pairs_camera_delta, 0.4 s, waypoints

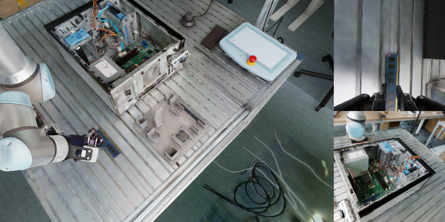R -237 115 767, 39 5 92, 61 -76 -22, 19. Camera 763, 0 -46 -89

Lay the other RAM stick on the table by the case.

position x=-8 y=-8 z=-37 rotation rx=+0.1 ry=+0.2 rz=-0.1 grip=+7
